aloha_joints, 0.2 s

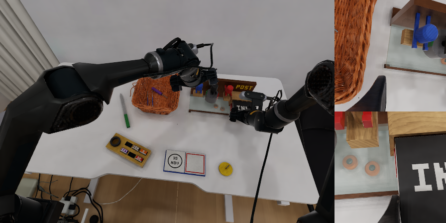R joints 2 130 -49 4 -29 -2, 430 -305 60, 63 -2 -78, -3 -100 0, 76. L joints -45 137 -118 19 46 -67, 447 -86 201, 46 -19 -87, 10 -96 26, 98. Camera -1 -35 681, 55 6 -83, 10 -99 0
[-0.790, 2.397, -2.060, 0.329, 0.795, -1.173, 0.99, 0.027, 2.269, -0.853, 0.070, -0.502, -0.027, 0.76]

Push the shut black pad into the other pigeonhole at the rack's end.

[-0.790, 2.397, -2.060, 0.329, 0.795, -1.173, 0.99, 0.025, 2.280, -0.881, 0.073, -0.480, -0.040, 0.63]
